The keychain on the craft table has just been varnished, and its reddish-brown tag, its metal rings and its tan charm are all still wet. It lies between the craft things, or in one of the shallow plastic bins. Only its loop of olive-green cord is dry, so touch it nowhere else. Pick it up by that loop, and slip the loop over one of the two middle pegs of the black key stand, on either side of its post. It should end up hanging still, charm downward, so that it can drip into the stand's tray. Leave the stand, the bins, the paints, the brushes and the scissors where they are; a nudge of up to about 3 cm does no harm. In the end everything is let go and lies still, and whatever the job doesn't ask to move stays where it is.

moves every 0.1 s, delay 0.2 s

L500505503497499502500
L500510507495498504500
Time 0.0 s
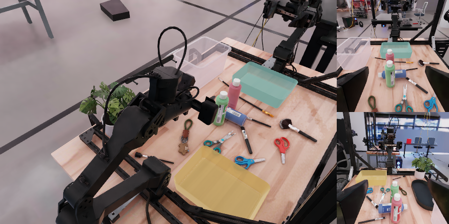C545 R602597468430507429428494570080 L524608381563526573575501434080

L500521515488495509495
L499530521483493513495
L498539526478492516492
L498545529476491517495
L496547529475492517492
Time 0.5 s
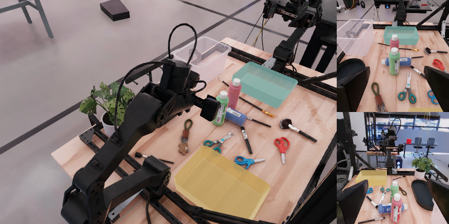C545 R602597468430507429428494570080 L524622391548557567581500442073

L496546528475493516495
L495546528476493515492
L495545527477494514495
L495545527478495512492
L495546526478496511495
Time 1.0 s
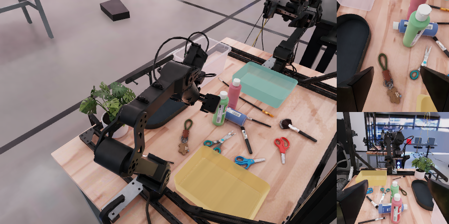C545 R602597468430506429428494570080 L523644404523588542587500451063

L496544525480496509500
L497540523483496508500
L498533518487496506500
L498526516490496504500
L499517511494497503500
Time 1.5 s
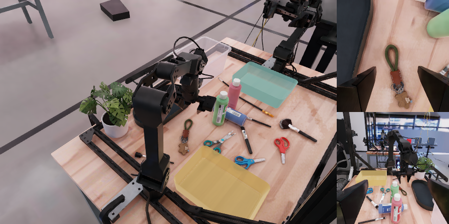C545 R602597468430506429428494570080 L521665416506599512590500457059

L500510507497498502500
L500505502
hold
hold
hold
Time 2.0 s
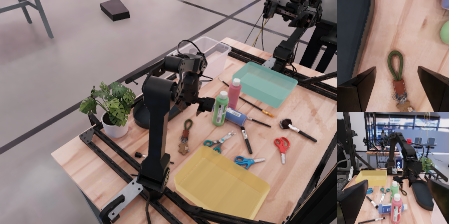C545 R602597468430506429428494570080 L521670419503600507592500460059

hold
L500507499499499500500
L500512498
L499523497500499500491
L499531497500499500491
L499528499500499500494
L500520500
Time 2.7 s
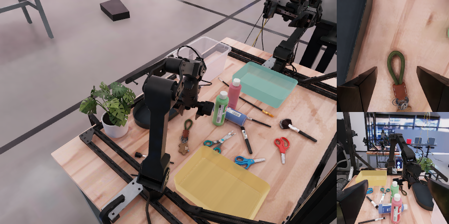C545 R602597468430506429428494570080 L520678418503600507592500461051

L500511501
L500507500
L500503500500500500460
L499501499500500500460
L500501500500500500463
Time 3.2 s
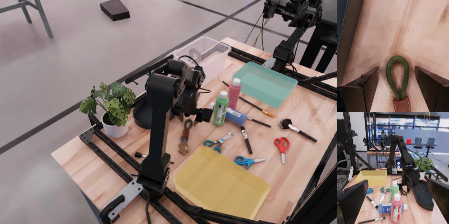C545 R602597468430506429428494570080 L520684418503600507592500462038

L500501499499500500469
L499501499499500500469
L500501500500500500469
hold
L499502499
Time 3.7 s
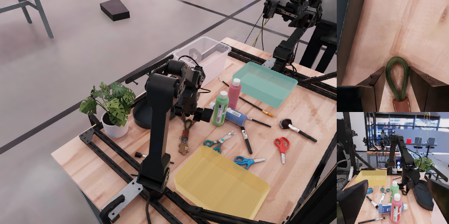C545 R602597468430507429428494570080 L520684418503600508592500462032

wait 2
L499496501501500501490
L498492502503500501490
L496480506507500501490
L493470510511500501490
L491458515516498501490
L490450517520496502490
L490445519523494501490
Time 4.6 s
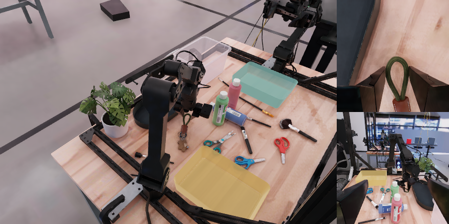C545 R602597468430506429428494570080 L518673422501598521593507463032

L490443519524492500490
L491442520526491499490
L490443519526489499490
L489444519527488499490
L488445519528487499490
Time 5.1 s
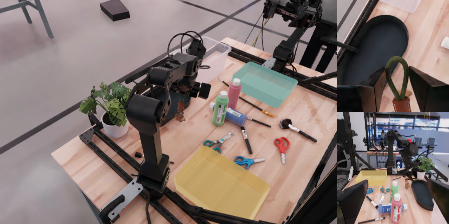C545 R602597468430506429428494570080 L513646432495580560596520482032

L488454520530485500490
L488464519531483502490
L488481515528481503490
L489492511526480502490
L491503507522481501490
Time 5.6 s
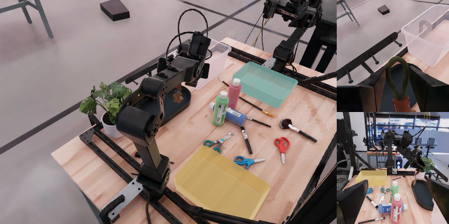C545 R602597468430506429428494570080 L507626441473541587596521519032

L493507504520482500490
L493508501517485498490
L494508500514489497490
L496507499510492497490
L497506499508493498490
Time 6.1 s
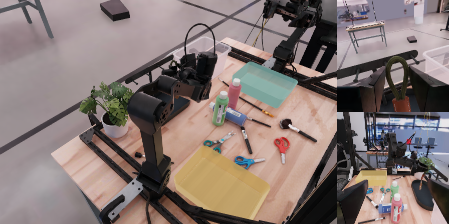C545 R602597468430506429428494570080 L504629443449513585586508550032

L499503499505496499490
L499502500503498499490
hold
hold
hold
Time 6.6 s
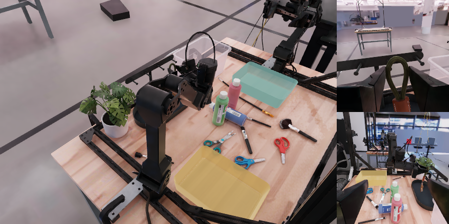C545 R602597468430506429428494570080 L503631443444507582583502556032

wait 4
L498503502
L495507503
L489513508
L485515512
L485511513
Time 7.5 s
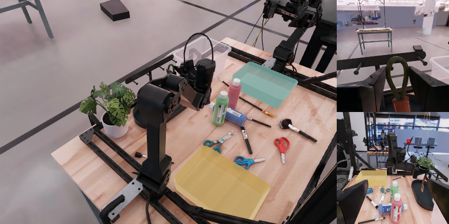C545 R602597468430506429428494570080 L500634445443507582582502557032

L488506513
L490503511
L491501510
L492501510
L492501510
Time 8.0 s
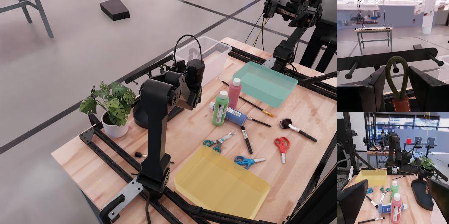C545 R602597468430506429428494570080 L494637451443507582582502557032

L493504509
L494506508
L497507505
L498506502
L499503501
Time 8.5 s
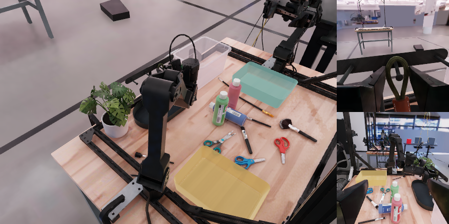C545 R602597468430506429428494570080 L491639455443507582582502557032

hold
hold
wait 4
L501500500500500500514
L502500500500500500513
L500500500500500500511
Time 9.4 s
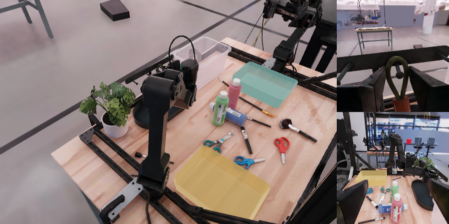C545 R602597468430506429428494570080 L491640455443507582582502557032

hold
hold
hold
hold
L503500496500500500505
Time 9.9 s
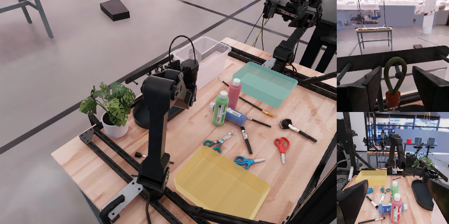C545 R602597468430506429428494570080 L491640455443507582582502557043

L506500492500500500505
L514496482501500500511
L519493475501500500509
L522490472500500500505
L520487474
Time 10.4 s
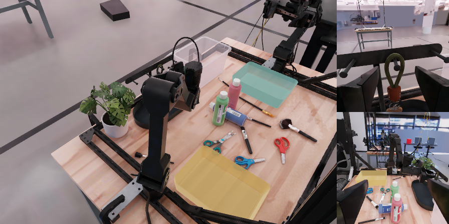C545 R602597468430506429428494570080 L498638447444507582583502556055

L515489481
L508492488
L502496494
L501499498
hold
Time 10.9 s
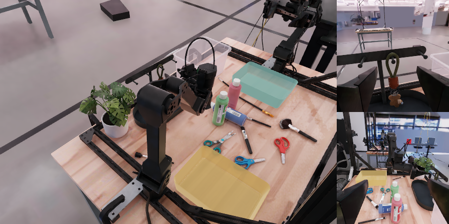C545 R602597468430506429428494570080 L503634440444507582583502556055

hold
hold
hold
hold
hold
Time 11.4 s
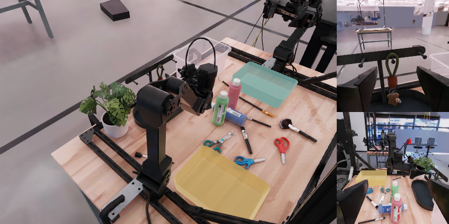C545 R602597468430506429428494570080 L503634440444507582583502556055

hold
hold
hold
hold
hold
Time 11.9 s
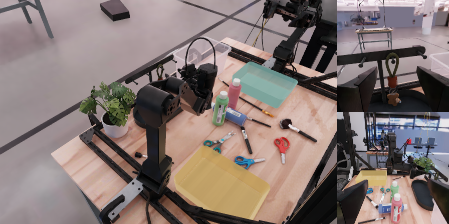C545 R602597468430506429428494570080 L503634440444507582582502556055

hold
hold
hold
hold
hold
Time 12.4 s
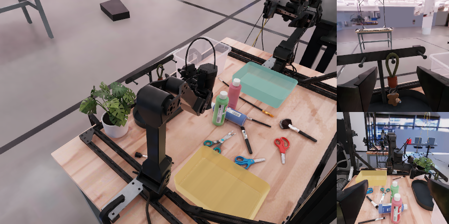C545 R602597468430506429428494570080 L503634440444507582582502556055

done
